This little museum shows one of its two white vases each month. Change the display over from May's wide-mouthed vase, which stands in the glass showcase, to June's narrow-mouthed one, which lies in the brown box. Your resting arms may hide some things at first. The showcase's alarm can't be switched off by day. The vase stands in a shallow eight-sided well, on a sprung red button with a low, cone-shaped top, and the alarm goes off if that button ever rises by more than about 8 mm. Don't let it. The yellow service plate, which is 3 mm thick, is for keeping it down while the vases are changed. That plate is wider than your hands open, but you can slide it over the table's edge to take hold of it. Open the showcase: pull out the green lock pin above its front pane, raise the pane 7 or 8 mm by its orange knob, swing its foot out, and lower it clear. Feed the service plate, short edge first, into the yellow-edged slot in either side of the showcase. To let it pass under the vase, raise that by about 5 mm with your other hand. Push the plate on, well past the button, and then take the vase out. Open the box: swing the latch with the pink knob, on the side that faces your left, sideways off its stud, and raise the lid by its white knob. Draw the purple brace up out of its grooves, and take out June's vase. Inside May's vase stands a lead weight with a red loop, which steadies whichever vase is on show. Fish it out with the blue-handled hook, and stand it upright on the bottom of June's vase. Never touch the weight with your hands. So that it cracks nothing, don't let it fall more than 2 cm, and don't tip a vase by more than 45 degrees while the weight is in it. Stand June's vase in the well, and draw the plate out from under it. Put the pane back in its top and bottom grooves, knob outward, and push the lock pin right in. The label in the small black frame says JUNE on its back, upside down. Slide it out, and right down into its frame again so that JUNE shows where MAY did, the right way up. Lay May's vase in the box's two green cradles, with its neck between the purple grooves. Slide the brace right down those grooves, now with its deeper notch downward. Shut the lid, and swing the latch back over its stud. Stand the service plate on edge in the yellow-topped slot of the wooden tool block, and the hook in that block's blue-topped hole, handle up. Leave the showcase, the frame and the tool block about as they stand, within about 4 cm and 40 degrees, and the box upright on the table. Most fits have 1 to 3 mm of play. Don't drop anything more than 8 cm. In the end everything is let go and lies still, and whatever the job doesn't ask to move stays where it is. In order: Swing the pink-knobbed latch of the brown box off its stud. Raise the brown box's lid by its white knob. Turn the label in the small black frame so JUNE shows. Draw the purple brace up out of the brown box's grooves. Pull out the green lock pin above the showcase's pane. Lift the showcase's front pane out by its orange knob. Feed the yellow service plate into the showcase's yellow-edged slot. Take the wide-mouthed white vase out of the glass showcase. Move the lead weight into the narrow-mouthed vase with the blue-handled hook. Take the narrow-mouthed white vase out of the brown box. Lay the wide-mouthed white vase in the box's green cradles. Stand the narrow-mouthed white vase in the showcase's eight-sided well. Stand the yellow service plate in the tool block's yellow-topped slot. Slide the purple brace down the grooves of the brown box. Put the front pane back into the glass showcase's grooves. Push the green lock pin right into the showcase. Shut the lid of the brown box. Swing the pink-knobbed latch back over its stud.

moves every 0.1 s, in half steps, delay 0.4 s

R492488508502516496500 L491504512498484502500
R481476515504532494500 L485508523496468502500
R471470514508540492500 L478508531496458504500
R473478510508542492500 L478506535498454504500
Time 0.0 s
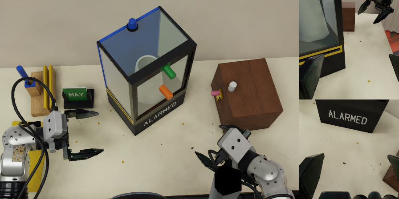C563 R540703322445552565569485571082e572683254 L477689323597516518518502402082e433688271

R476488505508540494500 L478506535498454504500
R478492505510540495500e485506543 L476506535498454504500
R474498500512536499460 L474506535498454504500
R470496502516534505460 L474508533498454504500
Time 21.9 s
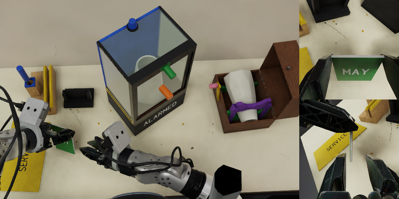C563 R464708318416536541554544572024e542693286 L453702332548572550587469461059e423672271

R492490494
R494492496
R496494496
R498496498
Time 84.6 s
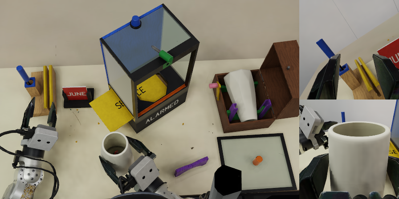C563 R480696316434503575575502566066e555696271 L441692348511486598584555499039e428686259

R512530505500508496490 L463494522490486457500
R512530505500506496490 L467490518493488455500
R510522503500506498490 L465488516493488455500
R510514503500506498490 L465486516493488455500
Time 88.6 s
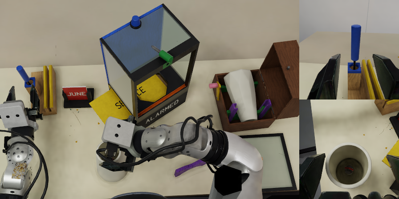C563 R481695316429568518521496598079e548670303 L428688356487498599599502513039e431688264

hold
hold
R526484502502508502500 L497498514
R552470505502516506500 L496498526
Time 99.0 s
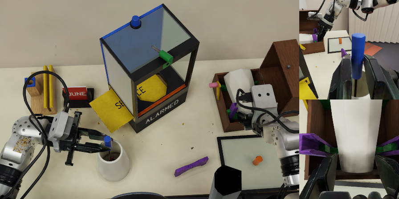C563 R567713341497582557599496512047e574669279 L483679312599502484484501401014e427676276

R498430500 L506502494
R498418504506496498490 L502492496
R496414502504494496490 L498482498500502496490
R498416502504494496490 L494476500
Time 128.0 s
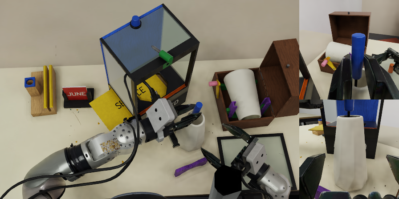C563 R540704326428500569569498572079e567689252 L532678333592507540539504408013e449679295

R494500496 L496420492505502480490
R496500498 L494430494505502478490
L496434494503502486490
L498446494500502494490e508490506
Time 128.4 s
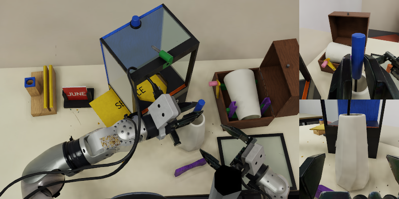C563 R539705325427500569569499573079e567689252 L532673332591509539539504408014e449675297

L498458494e508488506
L498468496
L498474498
L498480496
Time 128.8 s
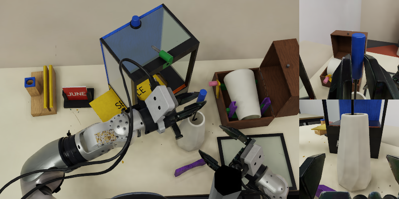C563 R538705325427500568568499573079e567689251 L532662332592499539539504408014e449673298

L498486498
L498486500
L498486500
L498486500
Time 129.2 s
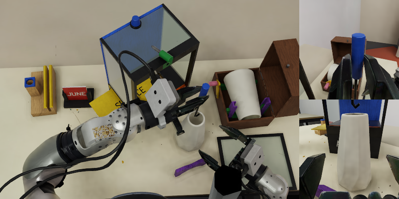C563 R538705325427500568568499573079e567689251 L532654332592498539539504408014e450670299

L498492500
hold
hold
hold
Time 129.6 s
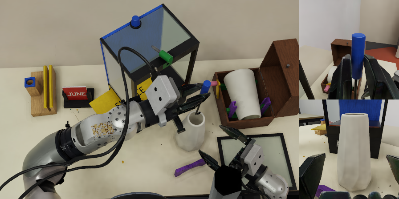C563 R538705325427500568568499573079e567689251 L532651331592498539539504408014e451668300

hold
R485500511 L473500484500490498490
R473500522 L448500469500480496490
R462502532 L433498452500476496490
R475506521 L460496460500488496490
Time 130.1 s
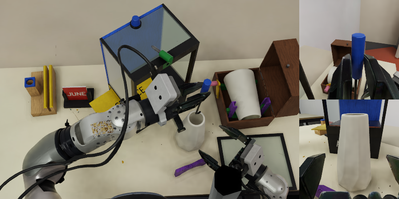C563 R538705325427500568568499573079e566689252 L532650332592499539539503408014e450668300

R473506520 L456498467500486496490
R470504526 L441506481500478496490
R462502532 L427508478500474498490
R477506519 L425506486500476496490
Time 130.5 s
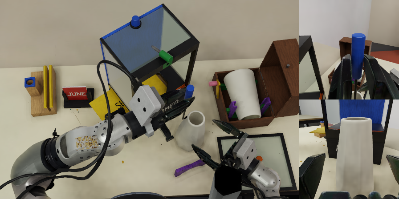C563 R533704329426499567567498574079e565691255 L523650328587497550550502413013e444670296

R490510507 L424508496498476496490
R500508502 L422510505498474496490
R502506502498500500460 L425510512498474496490
R502504502498500500460 L425512520498474496490
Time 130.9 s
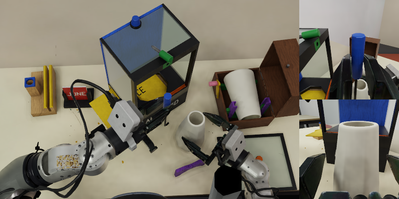C563 R528704333426499567567498574079e564692259 L512651325579496561561502421013e436672290

R500504502498500500460 L425512524500474498490
R500502502498500500460 L451506517502484500490
R500502500498500500460 L451506521502484500490
R500502500500500500460 L442514531498480500490
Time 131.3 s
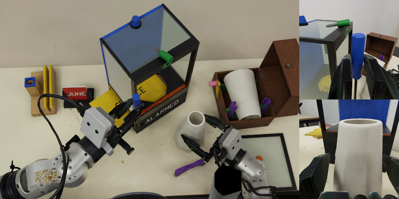C563 R527704334426500567567499574061e564692259 L498654327567497574574499433013e428673280

L423522542496472500490
L448512529500482500490
L448512531500482500490
L442516535500480502490
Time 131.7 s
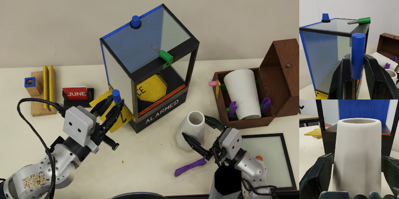C563 R527705334426500567567499574058e564692259 L488655331559496581581499441014e425673274

L425524546498474502490
L448516531498482502490
R494476502498504500490 L448516531498482502490
R490450505498508498490 L442518537498480502490
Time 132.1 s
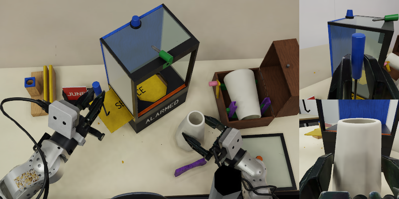C563 R527705334426500567567499574058e564692260 L478657337548496587587498451014e423673269

R484426505500510498490 L427522546498476504490
R486430505506506504490 L448518531498482504490
R480426507510510505490 L450518531498482504490
R475428509508516504490 L444520535498480504490
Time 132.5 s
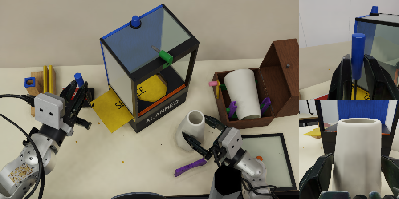C563 R527704334427502568568500573058e564692259 L469659343538497593593497462014e423674268

R467412508510518503490 L429522544498476504490
R478430505510512505490 L452518529498484504490
R478434507508512502490 L450516529498482504490
R477430513508516504490 L442516533498480504490
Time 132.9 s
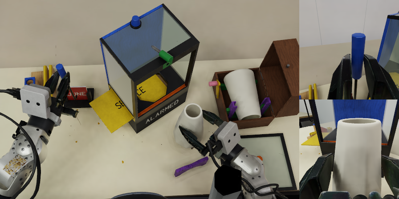C563 R525697335432505573573501568058e567690259 L458661350526498597597498474014e423674268

R467416514510518505490e487504551 L428518540498474504490
R478438507508512504490e488506535 L448516527498482504490
R488466499506504502490 L451514521498482504490
R500482498 L453510519500482504490
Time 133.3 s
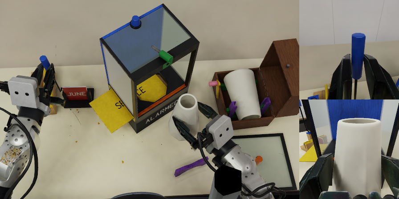C563 R521688337440505580580500560058e567689262 L449663356514498599599499485014e424675270

R498476498508500502490 L451506519500482504490
R498476498508500504490 L457508518500484506490
R498476498508500504490 L465506514500488506490
R500480500508500502490 L475506509500490504490
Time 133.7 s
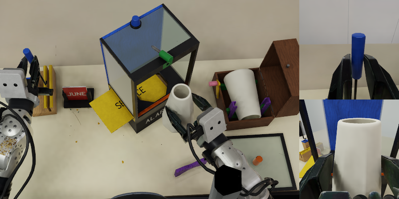C563 R517681339445504583583499555058e566689267 L439664362502499600600499498014e425675273

R500484500506500502490 L482510505500494504490
R500492500 L486514503500496504490
L488514503500496504490
L490516503500496504490
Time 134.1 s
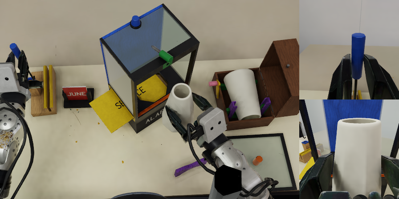C563 R517680339445503584584499555058e566689267 L431665365493498600600500507014e426675275

L490516501498496504490
L490514501500496504490
L494512500e506510500
L498508500
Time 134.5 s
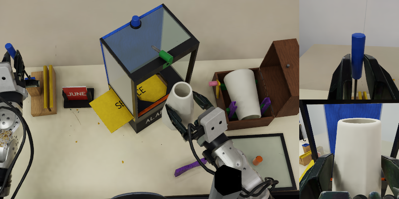C563 R517678339445501584584499555058e566689267 L428666366489498599599501511014e427675276

L498504498
L496502498
hold
hold
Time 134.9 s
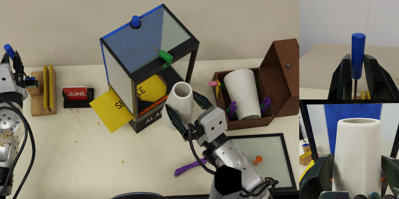C563 R517678339445501584584499555058e566689267 L427668367488497599599501512014e427676276

hold
hold
hold
hold
